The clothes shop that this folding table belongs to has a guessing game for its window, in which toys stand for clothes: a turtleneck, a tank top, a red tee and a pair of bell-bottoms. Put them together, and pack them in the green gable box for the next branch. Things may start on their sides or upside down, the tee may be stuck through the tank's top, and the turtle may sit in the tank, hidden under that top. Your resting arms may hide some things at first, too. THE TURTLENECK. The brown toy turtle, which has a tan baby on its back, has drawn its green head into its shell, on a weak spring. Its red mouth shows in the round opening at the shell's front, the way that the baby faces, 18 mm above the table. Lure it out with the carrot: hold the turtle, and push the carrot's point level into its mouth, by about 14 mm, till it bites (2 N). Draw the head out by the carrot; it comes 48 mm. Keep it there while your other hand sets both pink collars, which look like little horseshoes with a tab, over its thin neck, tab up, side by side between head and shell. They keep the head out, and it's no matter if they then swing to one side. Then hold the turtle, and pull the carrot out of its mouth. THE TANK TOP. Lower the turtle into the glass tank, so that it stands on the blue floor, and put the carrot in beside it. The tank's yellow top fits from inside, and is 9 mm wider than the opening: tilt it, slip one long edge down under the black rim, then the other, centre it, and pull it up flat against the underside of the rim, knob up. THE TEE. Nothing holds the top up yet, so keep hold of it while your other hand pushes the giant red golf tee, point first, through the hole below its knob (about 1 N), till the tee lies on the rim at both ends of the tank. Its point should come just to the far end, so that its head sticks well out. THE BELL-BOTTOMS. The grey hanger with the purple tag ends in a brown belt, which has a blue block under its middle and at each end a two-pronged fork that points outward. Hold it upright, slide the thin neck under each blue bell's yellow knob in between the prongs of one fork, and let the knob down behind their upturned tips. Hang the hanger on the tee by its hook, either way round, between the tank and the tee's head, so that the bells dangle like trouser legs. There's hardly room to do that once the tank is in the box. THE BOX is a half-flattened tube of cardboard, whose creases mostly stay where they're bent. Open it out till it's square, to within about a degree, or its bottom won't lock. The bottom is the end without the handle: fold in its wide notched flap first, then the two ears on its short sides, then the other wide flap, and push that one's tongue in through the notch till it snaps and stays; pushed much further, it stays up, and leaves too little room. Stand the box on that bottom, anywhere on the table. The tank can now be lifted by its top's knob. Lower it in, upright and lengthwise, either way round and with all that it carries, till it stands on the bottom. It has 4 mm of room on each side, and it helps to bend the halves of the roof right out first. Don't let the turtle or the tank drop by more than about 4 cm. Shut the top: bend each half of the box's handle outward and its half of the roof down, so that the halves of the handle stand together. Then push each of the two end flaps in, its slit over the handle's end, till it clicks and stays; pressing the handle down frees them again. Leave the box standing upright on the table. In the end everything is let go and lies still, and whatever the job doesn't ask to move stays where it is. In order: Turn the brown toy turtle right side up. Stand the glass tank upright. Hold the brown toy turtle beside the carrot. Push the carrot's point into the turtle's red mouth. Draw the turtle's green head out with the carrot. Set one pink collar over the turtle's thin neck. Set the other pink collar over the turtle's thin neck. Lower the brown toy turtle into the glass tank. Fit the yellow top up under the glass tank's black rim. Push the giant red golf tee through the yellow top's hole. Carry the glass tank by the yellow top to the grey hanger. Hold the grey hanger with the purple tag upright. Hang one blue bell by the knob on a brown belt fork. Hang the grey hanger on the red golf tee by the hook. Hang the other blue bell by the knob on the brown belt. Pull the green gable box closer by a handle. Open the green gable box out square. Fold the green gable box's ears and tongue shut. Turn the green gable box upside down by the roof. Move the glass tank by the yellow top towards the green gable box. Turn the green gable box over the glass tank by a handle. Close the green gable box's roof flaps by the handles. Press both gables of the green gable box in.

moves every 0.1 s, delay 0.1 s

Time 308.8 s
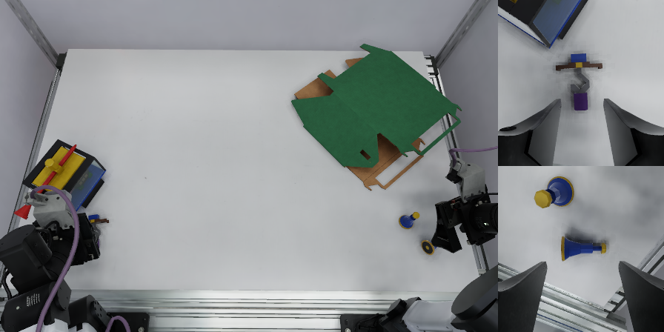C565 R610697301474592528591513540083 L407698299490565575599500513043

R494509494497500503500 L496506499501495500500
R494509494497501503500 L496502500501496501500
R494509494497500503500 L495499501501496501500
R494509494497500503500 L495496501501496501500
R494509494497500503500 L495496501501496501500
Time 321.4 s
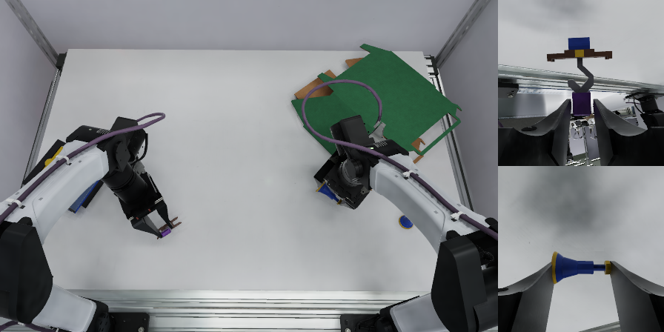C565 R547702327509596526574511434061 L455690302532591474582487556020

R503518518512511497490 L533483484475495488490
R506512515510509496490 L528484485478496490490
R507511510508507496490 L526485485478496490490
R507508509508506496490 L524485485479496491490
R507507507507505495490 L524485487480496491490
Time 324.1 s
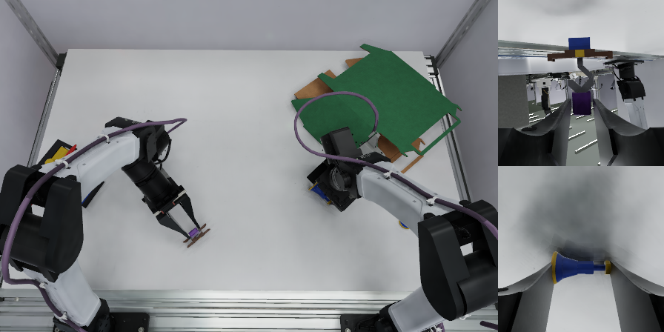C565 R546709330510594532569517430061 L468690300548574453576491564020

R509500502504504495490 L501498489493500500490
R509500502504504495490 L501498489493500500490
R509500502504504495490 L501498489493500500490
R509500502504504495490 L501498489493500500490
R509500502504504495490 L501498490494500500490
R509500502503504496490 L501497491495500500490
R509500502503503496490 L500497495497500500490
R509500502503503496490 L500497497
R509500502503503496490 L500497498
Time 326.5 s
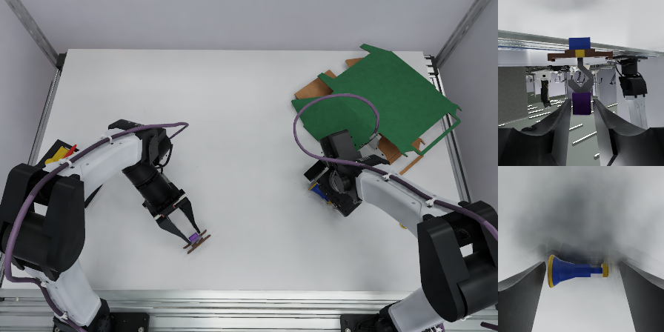C565 R547710331513593534568517429088 L468689298548572450576494565020

R504498501
R502498500
R501498500
R501498500
R501498500
R501498500
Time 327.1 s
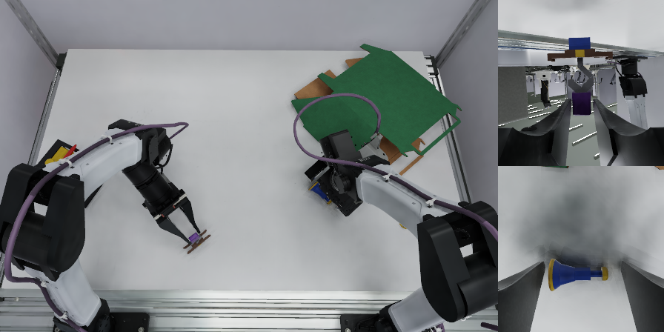C565 R547710331514593534568516428088 L468689298548572450576494565020

R501498500
hold
R499498499
R499498499
R499498499
R499498499
R499498499
R499498499
hold
R499498499
R499488499 L500507501
R500477499 L500513501499500500490
R500463499 L500518501
R498451502 L501523501
R497450505504494500460 L500524500
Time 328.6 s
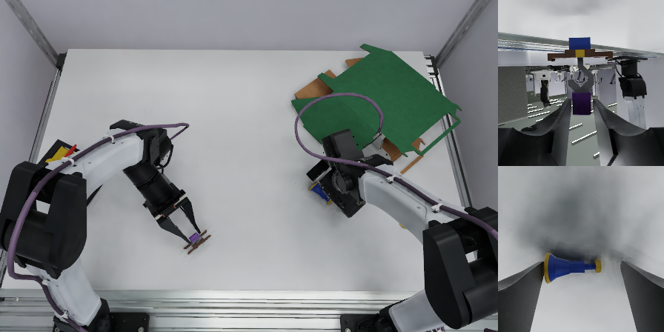C565 R548702330514593535568516428083 L469692298548571449576495565020

R498456502505489499460 L500523499
R500473497506482497460 L500518499
R500484497507477496481 L500513499
R499492498509474495486 L500510498
R498499498509472496495 L499508497
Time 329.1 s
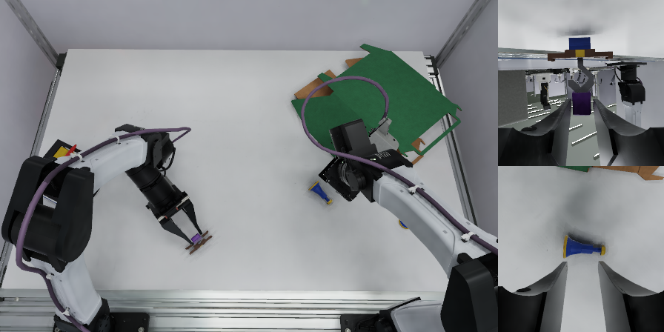C565 R549694329511589543579519441032 L469695299548572449576495565020

R495499501511470497500 L499508497
R493496505512469498500 L499508497
R491494506514468499500 L499508497
R492492508514469499500 L499507497
R492492508515468499500 L499507497
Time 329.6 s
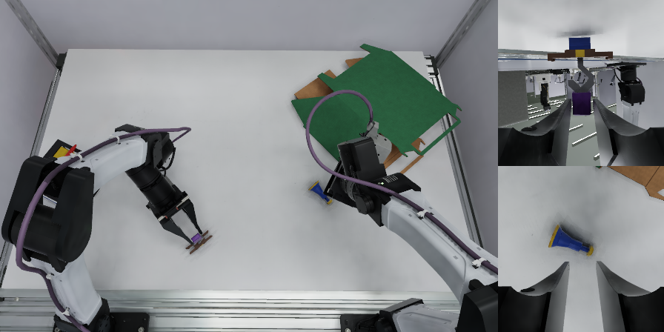C565 R550696326500585553594518470032 L469696299548572450576494565020

R491492508515468499500 L499507497
R490492508515468499500 L499506498
R490492508515467499500 L499506497
R490491508515467499500 L499505498
R490491507516467499500 L499505497
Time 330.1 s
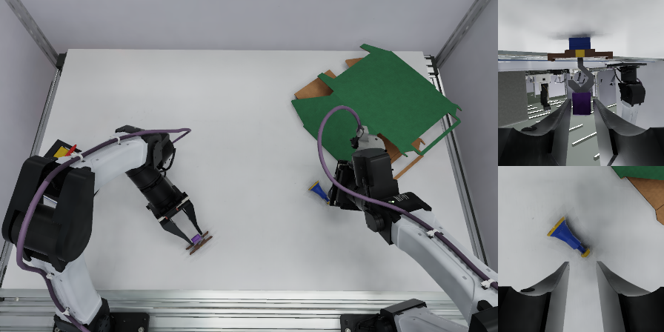C565 R550697325485579560599516503032 L469696298548572449576494565020

R489491507516467499500 L499505498
R488490506517466499500 L499505498
R488490506517466499500 L499505498
R488490506517466499500 L499505498
R488489505517466500500 L499505498
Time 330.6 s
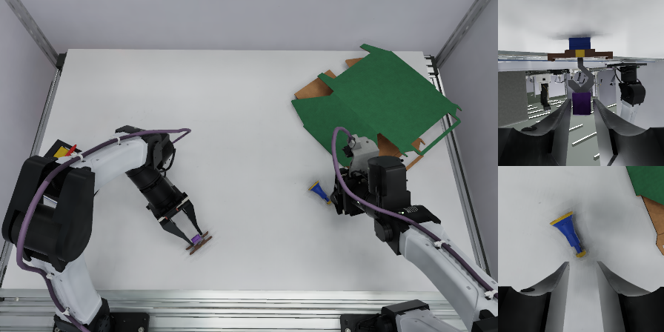C565 R551698324468573561593510536032 L469696298548572449576494565020

R488489505517465500500 L499504498
R487490503516467500500 L499504499
R487491503516468500500 L499503500
R486496503513475501500 L499503500
R488499503510481502500 L499503500
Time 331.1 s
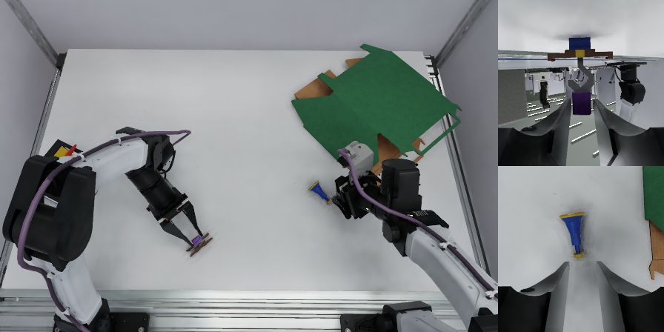C565 R551697324453567558578502562032 L469697298549570449576495565020

R488502503507487503500 L499503500
R489504504505490503500 L499503500
R491505504505492504500 L499503501
R491504505504493504500 L499503501
R491501505504494504500 L499503501
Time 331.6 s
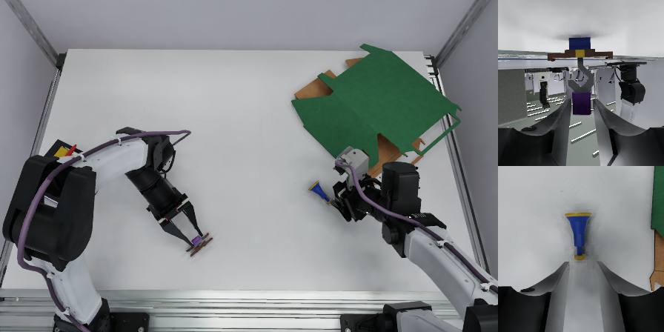C565 R550701323449565556574500568032 L469697298549570449576495565020

R491497505504494504500 L499503501
R492495505504494504500 L499503501
R492496504504494504500 L499503501
R492497503503494504500 L499503501
R492497503503494504500 L499503501
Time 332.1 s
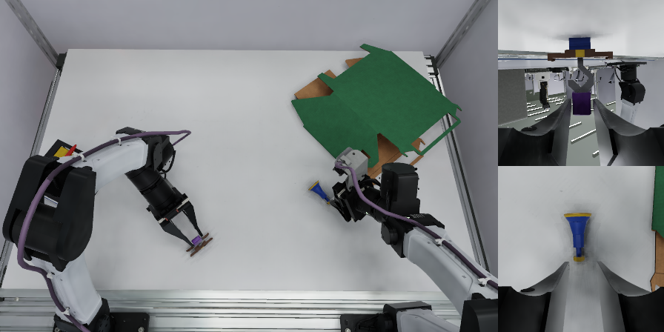C565 R550701324449565556573499568032 L469697298549570449576495565020

R492497502503495504500 L499503501
R492497502503495504500 L499503501
R492497502503495504500 L499503501
R492496503503495504500 L499503501
R492496504503495504500 L499503501
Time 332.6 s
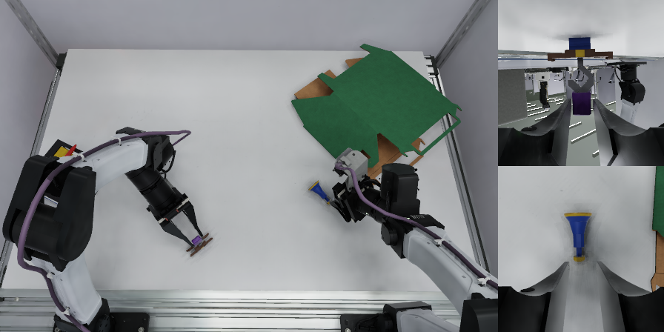C565 R550701324448564557573499568032 L469697298549570449576495565020

R493497503502495503500 L499503501
R494498502502496503500 L499502501
R494498502501496503500 L499502501
R494497502502496503500 L499502501
R494498501501496503500 L499502501
R494497501501496502500 L499502501
R495498501501496502500 L499502501
R495498502501496502500 L499502501
R495498502501496502500 L499502500
R495498501501497503500
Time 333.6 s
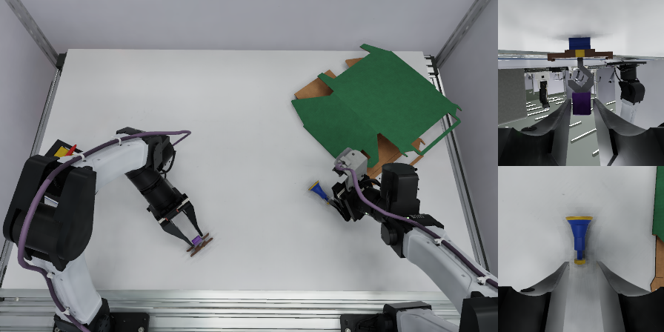C565 R549701324447563556572499569032 L469697298549570448576495565020

R495497502501497503500
R493505502501496504500 L499501500500500501540
R491511502502496505500 L499501500500500501540
R491511502501496505500 L499500499499500501536
R493511501501497504500 L501492496497499499500
R493505505503498503500 L502487495496498498500
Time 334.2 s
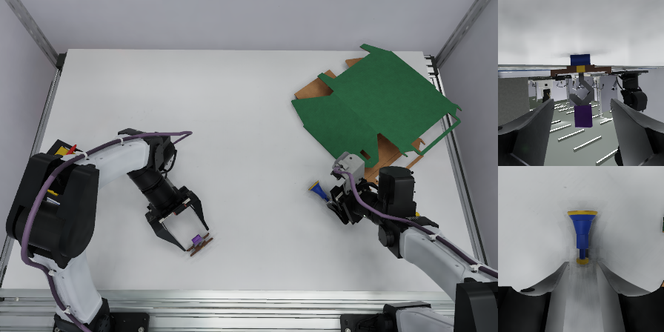C565 R549706324446564555572500570032 L468701299546574451577495563059

R494505505504498503500 L503486494495498497500
R494505503502498503500 L503485494495498497500
R496505503502499503500 L503485494495498497500
R495504504502499502500 L503485494495498497500
R496506503 L503485494495498497500
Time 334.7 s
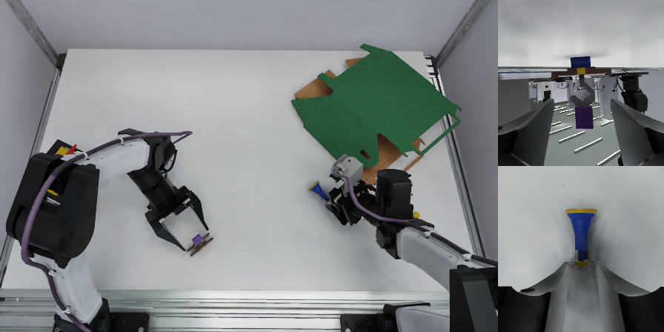C565 R549708324446563556572499570032 L468701299545574451577494563059

R496507502 L503485494495498497500
R497504503 L503485494495498497500
R497501503 L503485494495498497500
R497499503 L504485494495498497500
R497499502 L503486494495498497500
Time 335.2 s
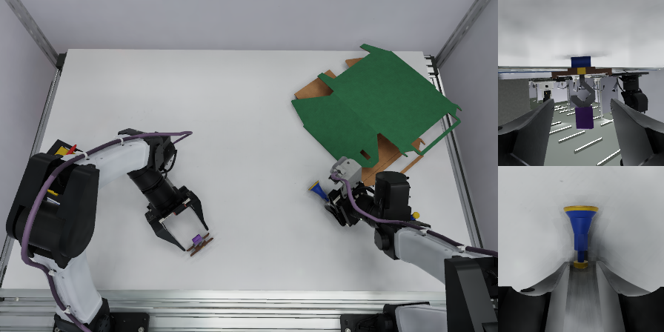C565 R549710324446563556572499570032 L468700299546573450577495564059

R496500501 L503488496496498498500
R496500501 L503489497497498498500
R496500501 L503490498498499498500
R496500501 L503490498
R497500501 L502490498
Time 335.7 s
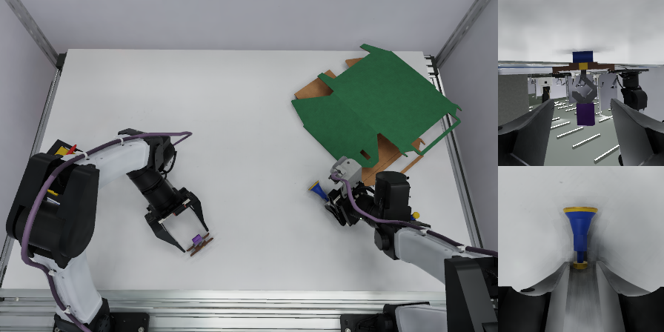C565 R549710325446562557572499570032 L468700298546573449577496564059

R497500501 L503491498
R497500501 L503491498
R496500501 L503491499
R496500501 L503491499
R496500501 L503491499
R497499501 L503491499
R497499501 L503491499
R497499501 L502491499
R497499501 L502493500
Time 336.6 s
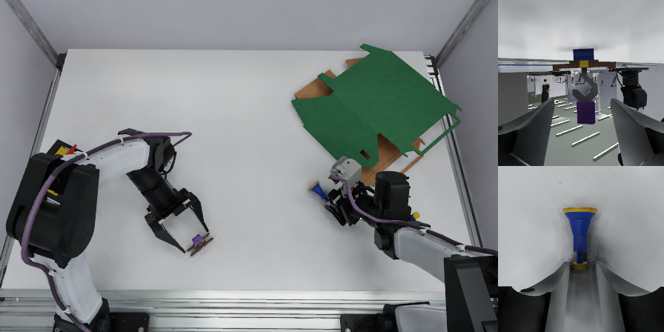C565 R549710325446562557572498570032 L468699297547571448576497565059

R497499501 L502494501
R497499501 L501495502
R497499501 L501496502
R497499501 L501496502
R497499501 L501496502
R497499501 L501496502
R497499500 L501496502
R497499501 L501496502
R497499500 L501497502
R497499500 L501498502
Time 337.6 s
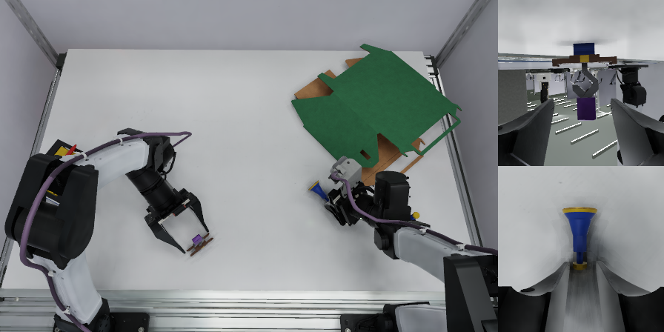C565 R549710325446562557572499570032 L468698297548571448576496565059

R497499501
R498499501
R497499501
R497499500
R497499500
R498499501
R498499501
R497499500
R497499500
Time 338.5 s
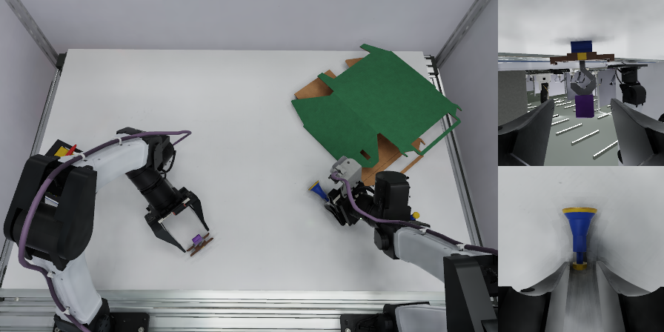C565 R549710325446562557572499570032 L468697298548571449576495565059

R497499500
R497499500
R497499500
R497499500
R497499500
R497499500
R497499500
R498499500
R498499500
R498499500
R498500500
R498500500
hold
R498499500
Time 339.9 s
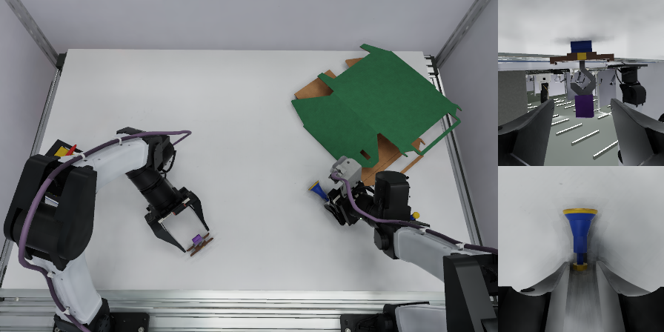C565 R549710325446562557572499570032 L469697298548571449576495565059

R498499500
hold
hold
hold
hold
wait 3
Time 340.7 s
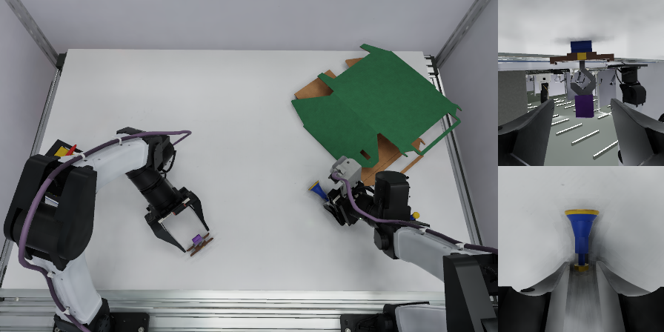C565 R548710325445562556571500570032 L469697298548571449576495565059

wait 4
R500499501500500500468
R500499501500500500468
R500499501500500500480
R500499501500500500486
R500499501500500500486
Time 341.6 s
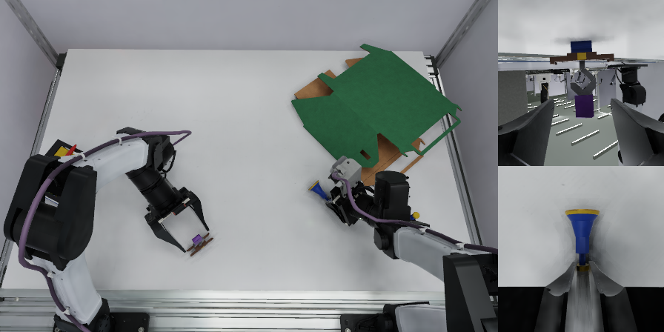C565 R548710325445562556571500570014 L469697298548571449576495565059

R500499501500500500486
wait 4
L500490500
L500479500
L499465499501499501500
L499454497503499503500
L498460496509499508483
L498471495514499514483
L495486495517499519487
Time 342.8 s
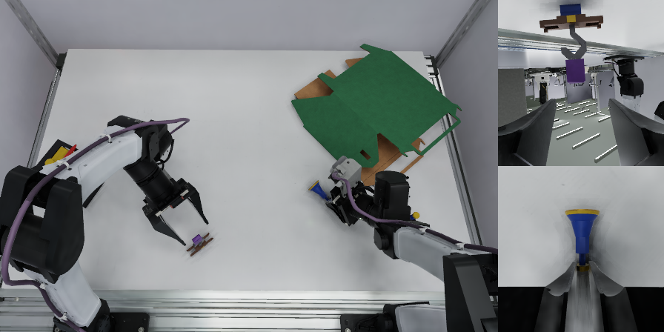C565 R548710325445562556571500570014 L470685299546576455576492564043

L494496497519498522500
L492501501521497523500
L492504505523496523500
L492505508524495522500
L491506509524495522500
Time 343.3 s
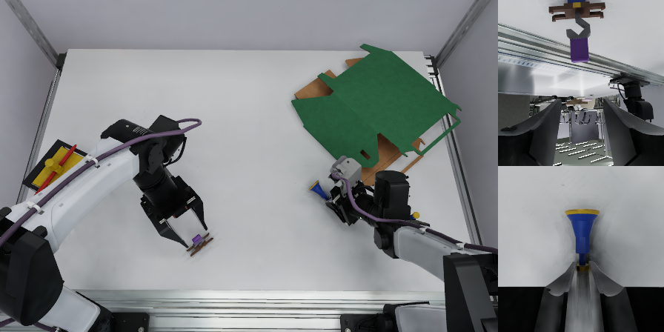C565 R548710325445562556571500570014 L471681296525594475579496561042

L491506510525495522500
L490506511526494523500
L491504512527494522500
L490503514528494522500
L490501516528494522500
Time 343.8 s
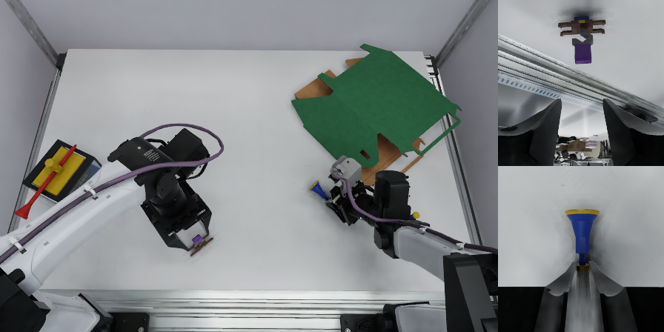C565 R548710325445562556571500570014 L471681294504600496580499560042

L489500517529493521500
L489499518528493520500
L489496519528493518500
L489499519522494513500
L490501519517494509500
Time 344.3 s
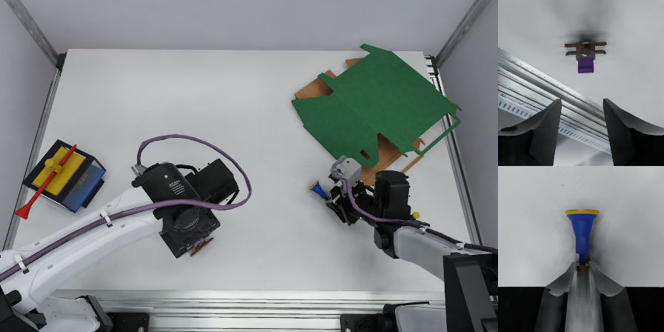C565 R548710325445562556571500570014 L471682294483597519579502561042

L491504518513495506500
L492507516510496505500
L493510514509497504500
L493513512508498504500
L494512511507499504500
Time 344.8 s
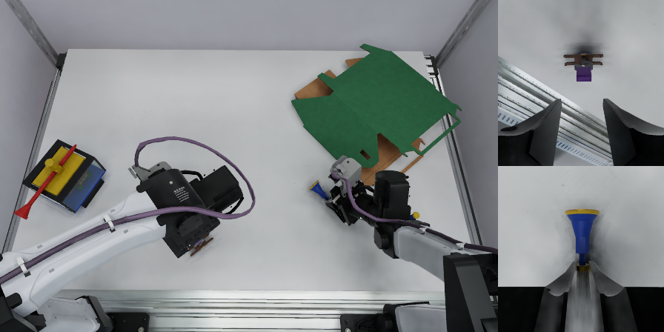C565 R548710325445562556571500570014 L470683296479595523577501564042

L495509511507499503500
L496506512507499503500
L495506511507499503500
L494506511506499503500
L494506510506499503500
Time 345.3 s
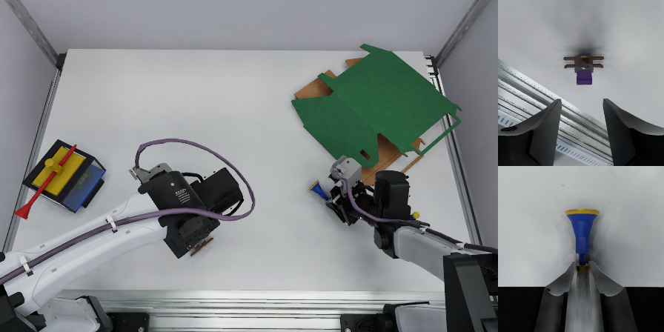C565 R548710325445562556571500570014 L470684296479595524577501564042

L494506510506499503500
L494506510506499503500
L494506510506499503500
L494505510506499503500
L494505510506499503500
L495504509506499503500
L496503509506499502500
L496503508505499502500
L496503508505499502500
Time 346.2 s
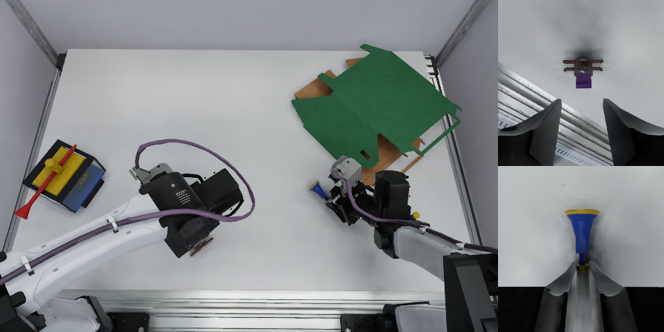C565 R548710325445562556571500570014 L470684297478594525577500564042

L496502508505499502500
L496502508505499502500
L496502507504499502500
L496502507504499502500
L496502506504499502500
L497502506503499502500
L497502505503499502500
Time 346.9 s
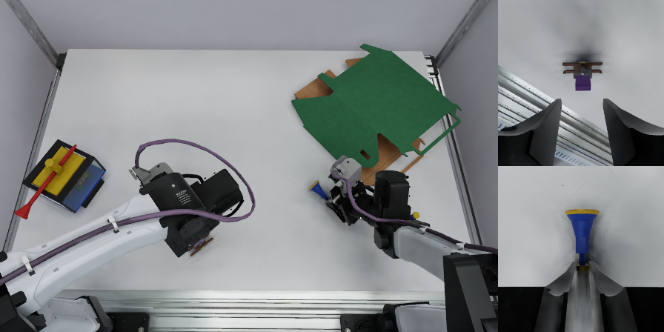C565 R548710325445562556571500570014 L469685297478594527577500564042

L497501505503500502500
L497501505503500502500
L497502505503500502500
L497502504
L498502504
L498502504
L498502504
L498502504
L498502504
L498502503
L498501502
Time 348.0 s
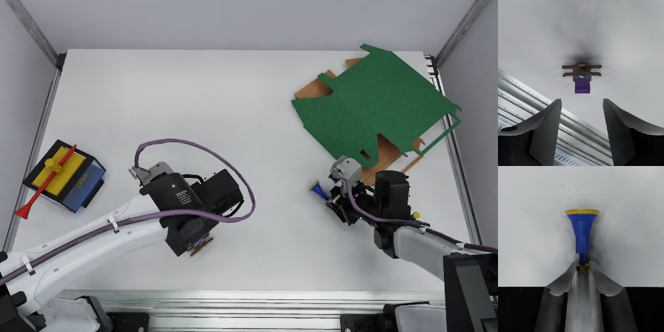C565 R548710325445562556571500570014 L469685298477593529577500564042

hold
hold
hold
L501508500499499500500
L501515500498499500500
L501516500
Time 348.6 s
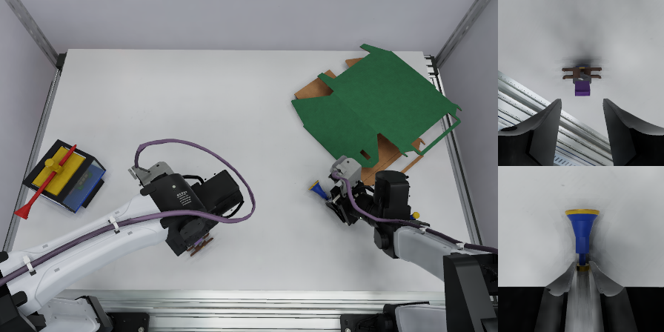C565 R548710325445562556571500570014 L468686298476593529577500564042

L502516500
L503514501
L503513501
L503511500
L503510501
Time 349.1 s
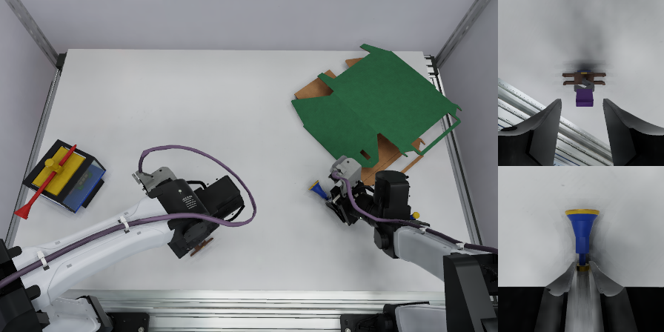C565 R548710325445562556571500570014 L468691298475593528577501564042

L503510501
L502511500
L501511500
L501508500
L502505500
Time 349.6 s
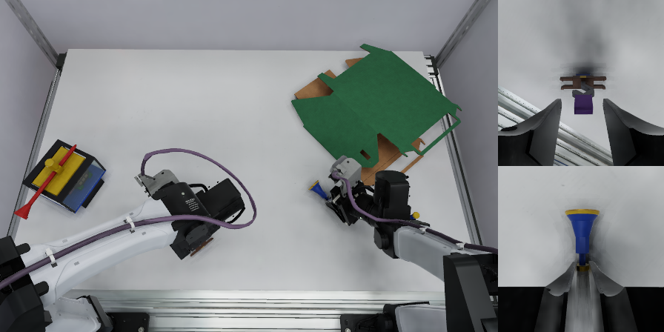C565 R548710325445562556571500570014 L469695298475593529577501564042

L502503500
L501502500
L500502499
L500502499
L500502499
L500502499
L500502499
L500502499
L500502499
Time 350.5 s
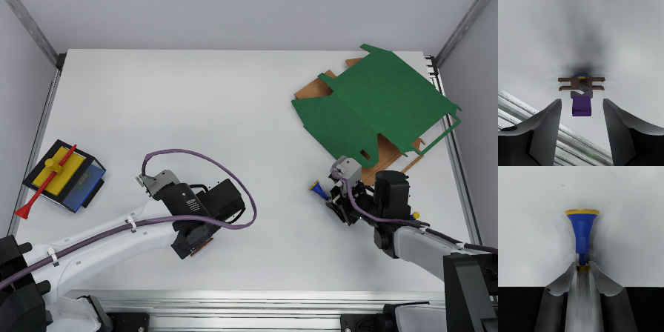C565 R548710325445562556571500570014 L469695298476593529577500564042

L501501498
L501501498
L501500498
L501500498498500500460
L501500498498500500460
L501500498498500500472
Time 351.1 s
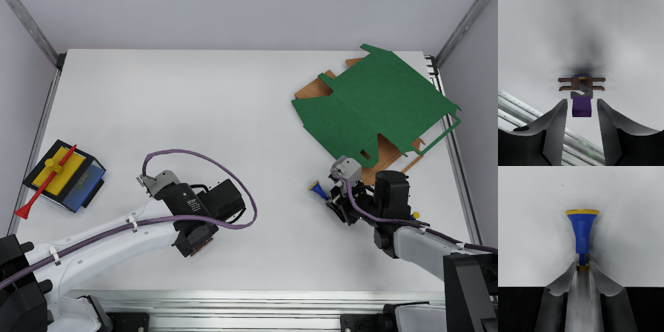C565 R548710325445562556571500570014 L469695298475593528577501564020

L501500498498500499481
L501500498498500499481
L501500498498500499481
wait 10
L500489499
L500479499
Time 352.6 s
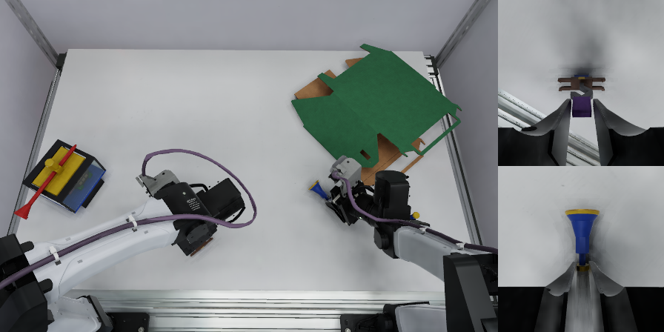C565 R548710325445562556571500570014 L469695298476593527576501565020

L502469500500505500490
L503462503502510501490
L503469504503517501490
L503478503503523501490
R500490499 L503485503504527501490
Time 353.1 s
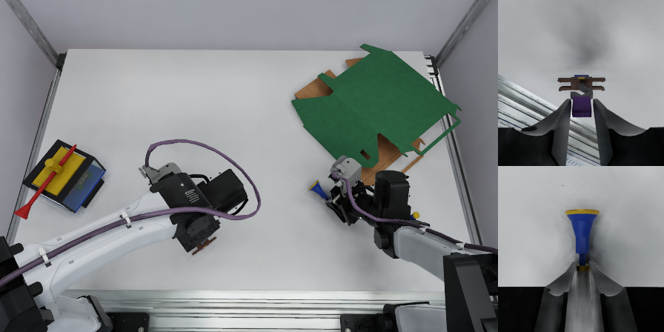C565 R548710325445562556571500570014 L471688298479594526582503557020

R500479499 L507485505505529499490
R497469499496503500490 L511485507506530498490
R495464498492505500490 L513486508506531497490
R490478494482509500490 L514488508506531497490
R488496488474513500490 L515488508506531496490
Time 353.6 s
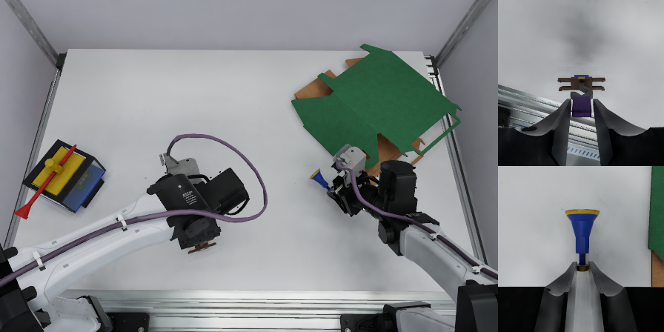C565 R546696329444558559572499569014 L473687298487595529596505527020

R488511484468516500490 L515487508507531496490
R491517483466519499490 L515488508507531496490
R492517484465520498490 L514488507507531496490
R492513486467520498490 L514489507506531496490
R491509487468520498490 L514489507506531496490
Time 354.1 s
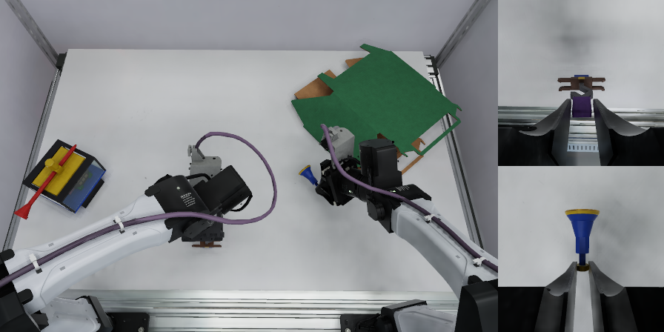C565 R538695328450573546581520555014 L476686298499595530600503493020

R491509486468520498490 L515488507506531495490
R491509485468519497490 L516488508507531495490
R490509484468519497490 L516488508507531494490
R490509483468519497490 L516488508507531494490
R491507483468518497490 L516487509507530494490
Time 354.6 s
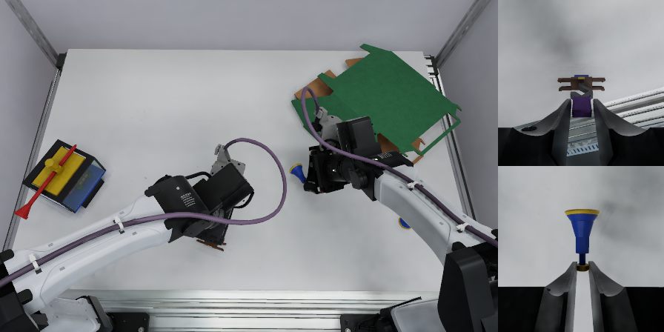C565 R531694329456585530589536528014 L480686298513596526589500455020

R491507482468518497490 L516487509507530494490
R490506482468518497490 L517487509507530494490
R489505480467517497490 L518486510507530494490
R487504479467517498490 L520486511507530494490
R486502479467516498490 L521486512507530493490
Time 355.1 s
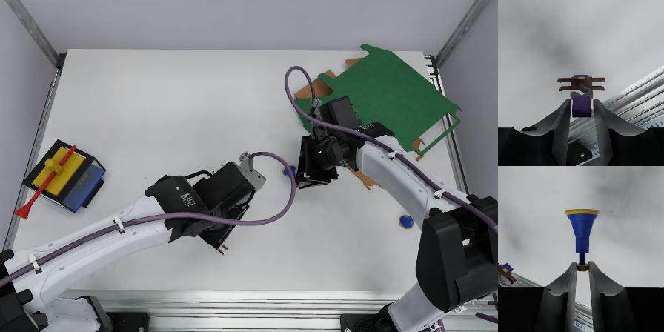C565 R526693330460590514591541502014 L482686297521596520571499430020

R486501478467516499490 L523485514507530493490
R485501477466516499490 L523485514506530493490
R485500476466516499490 L523485514506530493490
R485500476465516499490 L521486512506530493490
R484498476465516499490 L519487510506530494490
